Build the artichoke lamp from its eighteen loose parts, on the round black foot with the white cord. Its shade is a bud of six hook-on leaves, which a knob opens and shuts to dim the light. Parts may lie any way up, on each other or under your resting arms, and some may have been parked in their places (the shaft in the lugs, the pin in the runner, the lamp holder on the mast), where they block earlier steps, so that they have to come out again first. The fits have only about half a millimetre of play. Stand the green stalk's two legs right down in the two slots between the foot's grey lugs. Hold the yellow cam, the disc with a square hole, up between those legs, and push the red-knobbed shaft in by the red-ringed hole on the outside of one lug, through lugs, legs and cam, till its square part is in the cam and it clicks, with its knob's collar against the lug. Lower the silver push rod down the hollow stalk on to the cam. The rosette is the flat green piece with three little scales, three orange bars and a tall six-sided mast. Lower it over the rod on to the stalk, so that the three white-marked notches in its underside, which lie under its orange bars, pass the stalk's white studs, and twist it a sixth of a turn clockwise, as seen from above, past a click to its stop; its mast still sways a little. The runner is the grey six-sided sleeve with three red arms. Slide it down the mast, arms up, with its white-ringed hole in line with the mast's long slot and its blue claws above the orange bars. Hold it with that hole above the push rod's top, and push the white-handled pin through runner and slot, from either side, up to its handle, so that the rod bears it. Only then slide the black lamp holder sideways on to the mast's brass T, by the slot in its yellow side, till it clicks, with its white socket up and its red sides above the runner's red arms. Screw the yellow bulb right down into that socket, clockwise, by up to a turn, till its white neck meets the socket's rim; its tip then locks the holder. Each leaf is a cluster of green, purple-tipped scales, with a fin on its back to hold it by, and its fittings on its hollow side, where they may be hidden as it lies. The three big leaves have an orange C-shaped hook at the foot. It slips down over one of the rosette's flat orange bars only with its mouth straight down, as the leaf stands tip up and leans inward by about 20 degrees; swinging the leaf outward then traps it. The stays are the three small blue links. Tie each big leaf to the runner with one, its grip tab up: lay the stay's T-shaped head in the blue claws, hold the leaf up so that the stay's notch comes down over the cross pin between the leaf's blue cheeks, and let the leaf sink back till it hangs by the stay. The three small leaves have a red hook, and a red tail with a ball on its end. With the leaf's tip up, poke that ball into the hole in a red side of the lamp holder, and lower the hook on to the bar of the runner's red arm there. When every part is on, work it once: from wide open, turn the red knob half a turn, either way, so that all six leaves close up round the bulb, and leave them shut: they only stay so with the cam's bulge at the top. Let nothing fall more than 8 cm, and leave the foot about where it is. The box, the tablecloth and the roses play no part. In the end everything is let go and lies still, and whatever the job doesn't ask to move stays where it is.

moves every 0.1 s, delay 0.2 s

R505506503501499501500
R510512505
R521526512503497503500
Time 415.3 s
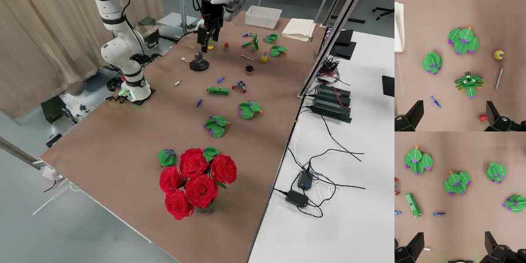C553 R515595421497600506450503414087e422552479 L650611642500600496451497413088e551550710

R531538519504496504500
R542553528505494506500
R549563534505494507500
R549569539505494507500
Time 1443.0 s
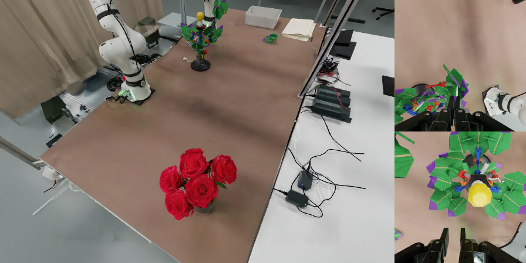C553 R510607592515598514402513511021e390562539 L528588554472589464435454439004e540552697

R434504549469497488500 L431543509507517499497
R435510545469498484500 L438557512506516499497
R437518543469498480500 L443565515506516498497
R467539527474498481500 L451563516504514497497
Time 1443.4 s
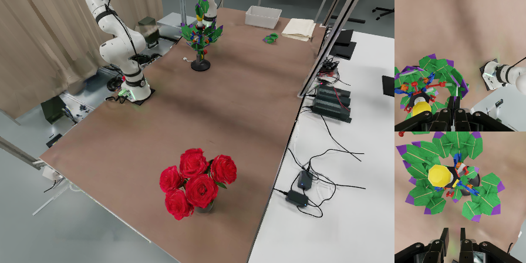C553 R490608606521597491402522503021e380570546 L506594558464590475427456448004e540553694

R497557512479499484500 L455559518503512497497
R528563491485500489500 L464551518502511498497
R549562477491501492500 L470546519501509498497
R552554471495501495500 L489534518500506498497e488495511
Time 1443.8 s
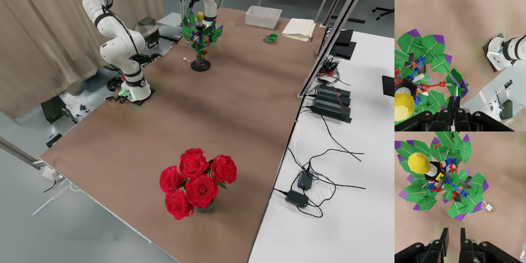C553 R481622614536589471407536495021e371581553 L488613565462591486418459459004e539553693

R546546472497499498500 L506525517500504498497
R534538478 L519514513
R526532485499498499500 L527507511499499496497
R519527491 L524504508498498496497
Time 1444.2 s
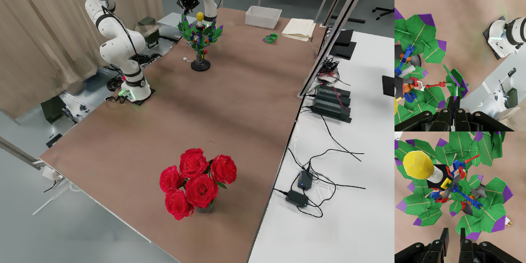C553 R493634604537587468407538496021e371586556 L485619568459590490417458464004e538553694

R516524494499498498500 L519504508499498496497
R513519498499498498500 L514505508499498496497
R511514501499498498500 L511505508500498496497
R509511503499497498500 L511505507500498496497
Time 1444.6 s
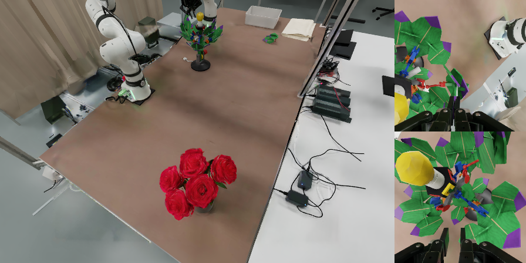C553 R496638601536587467407537496021e371586557 L488619569459590489417457464004e537552695

R509510504499497498500 L512505506500498496497
R508510504499497498500 L512505506500498496497
R508510503499498498500 L512505506500498496497
R508510503499498498500 L512505506500498496497
R508510503499498498500 L512505506500498496497
R508510503499498498500 L512505506500498496497
R508510503499498498500 L510504505500498496497
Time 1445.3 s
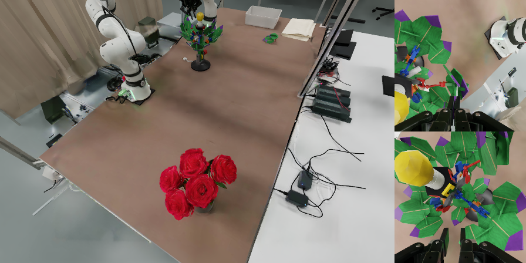C553 R496639601537587468407537496021e371586557 L488620569459591489417458464004e536552696

R508509502498498498500 L507502504499499497497
R507507500498499497500 L503501503
R505504500498499497500 L501500501
R502502501
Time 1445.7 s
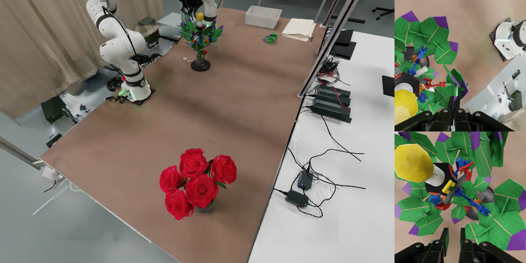C553 R498640602537587468408538495021e371588558 L490620571462592488416461463004e535551698

hold
hold
hold
hold
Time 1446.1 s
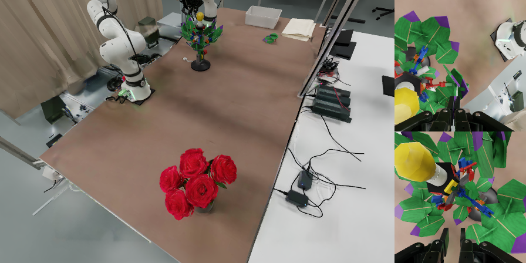C553 R498641602538587468408539494021e371590559 L490620571463592488416461463004e534551698

hold
hold
hold
hold
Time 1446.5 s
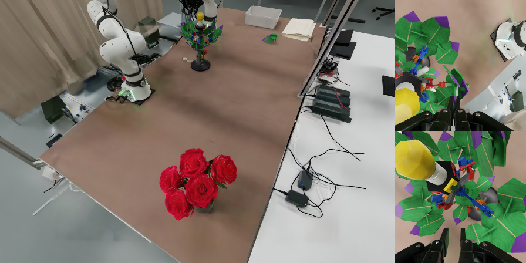C553 R498641602539586468408539494021e371591560 L491620571462592488416461463004e534551698

hold
hold
hold
hold
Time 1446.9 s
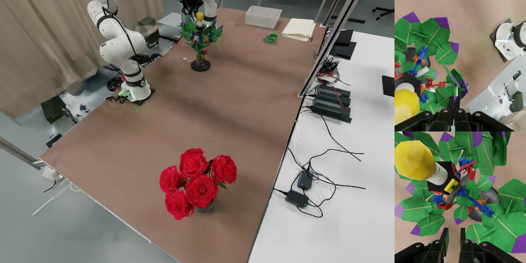C553 R499641602539586468408540494021e370591560 L491620571462592487416460463004e534551698

hold
R498501500
R498501500 L502500501
L505500502500500501497
L505500502
L505500502
L504500502
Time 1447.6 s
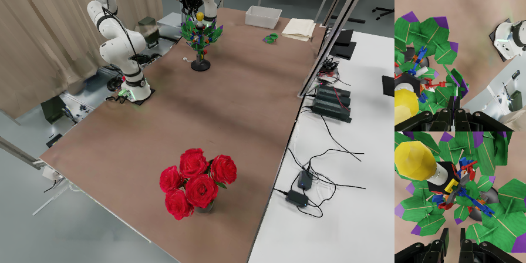C553 R498641602539586468408540494021e370591560 L491620571461591487416459464004e534551698

L503499502
L502499502
L502499502
L502500502
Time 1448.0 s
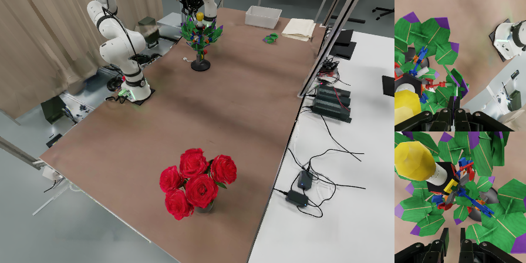C553 R498641602539586468408540494021e370591560 L491620571461591487416459463004e534551698

L502500502
L502500501
hold
hold
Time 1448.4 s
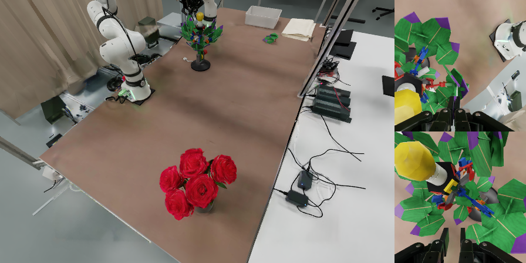C553 R498641602539586468408540494021e370591560 L492620571461591487416459463004e534551699

hold
L502499502
L503499502500499500497
L504499503
L505500503
L505500503
L504500503
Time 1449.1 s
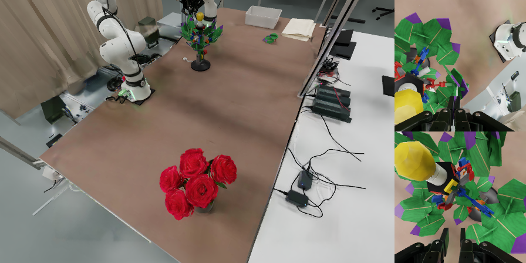C553 R498641602539586468408540494021e370591560 L493620571461591487417459463004e533551699

L503500503
L503500503
L503500503
L504500504
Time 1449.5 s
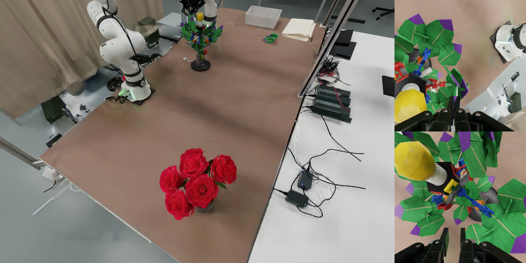C553 R498641602539586468408540494021e370591560 L494620571461591486417459463004e533550700

L503500504
L502500503
L502500503
L502500503
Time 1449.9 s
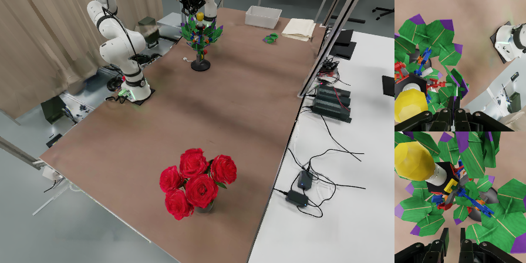C553 R498641602539586468408540494021e370591560 L494620571461591486417459463004e532550701

L502500503
L502500503
L501500503
L501500503
L501500502
L501500502
L501500502
L501500502
L501500502
L501500502
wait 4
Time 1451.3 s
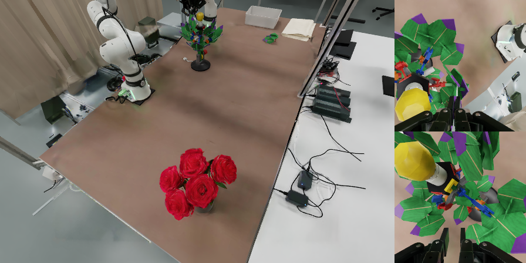C553 R498641602539586468408540494021e370591560 L495620572462591487417459463004e532550701

hold
L500500501500501500497
L502500501499502500497
L502499501
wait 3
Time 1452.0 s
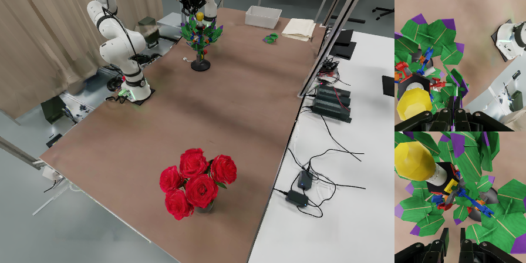C553 R498641602539586468408539494021e370591560 L495620572462591487416459464004e532550701

hold
hold
L498501499501500497497
L496502498502501495497
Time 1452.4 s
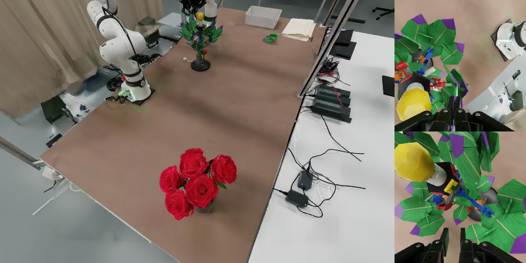C553 R498641602539586468408539494021e370591560 L495620572461591487416459464004e532550701

L494503497503501492497
L490503495504500490497
L489501494504499493497
L488502491505499494497
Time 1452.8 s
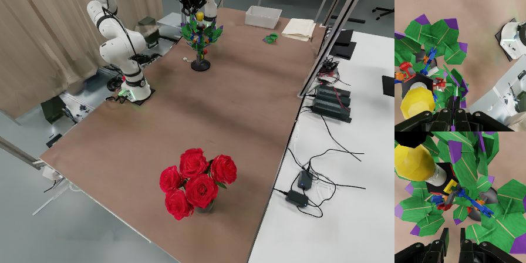C553 R498641602539586468408539494021e370591560 L495621573468594488413466465004e532550701

L490503490506500494497
L491503489505500496497
L493502489504499499497
L495501489
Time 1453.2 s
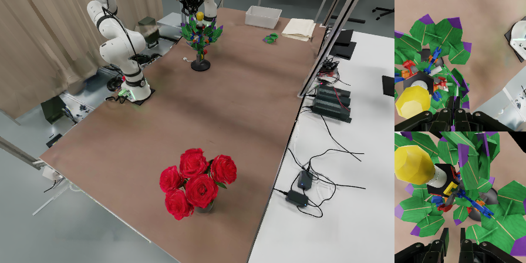C553 R498641602539586468408539494021e370591560 L493621574476597491410475465004e533551699

L496500490
L496500490
L495500491
L495500491
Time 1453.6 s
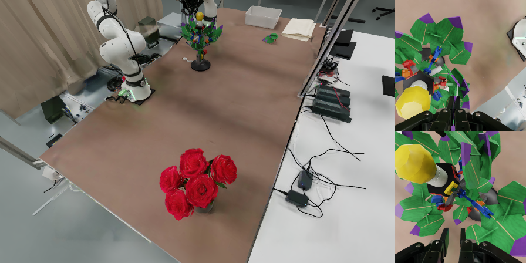C553 R498641602539586468408539494021e370591560 L493622573476597492410475464004e534552696

L495500491
L495500491
L495500491
L495501491
L496501493
L497501494
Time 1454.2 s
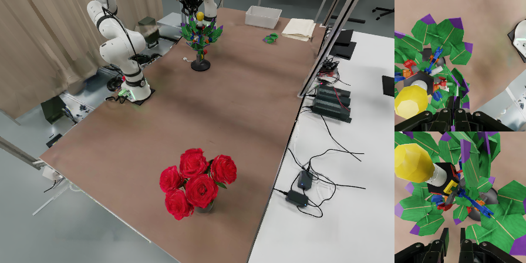C553 R498641602539586468408539494021e370591560 L493621572477597492410476463004e535552695

L499501497
L499501498
L499501498
L499501499
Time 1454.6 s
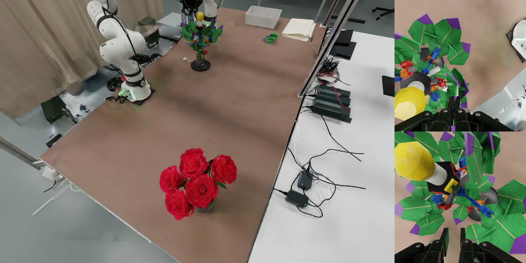C553 R498641602539586468408539494021e370591560 L492621571476597493411475463004e537553693

L499502499
L500502498
L500502498
L500502498
L500502498
L500502498
L499501499
L499501499
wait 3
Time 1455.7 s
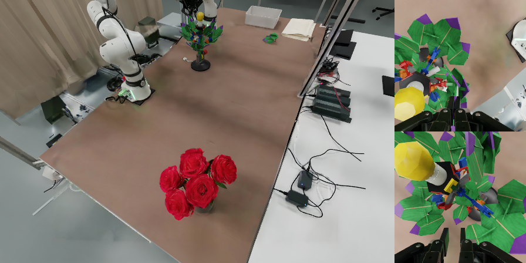C553 R498641602539586468408539494021e370591560 L492622571476597493411475463004e537553693

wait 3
L499501500501502498497
L497501500502504497497
L497501500502504498497
L497500500502502499497
hold
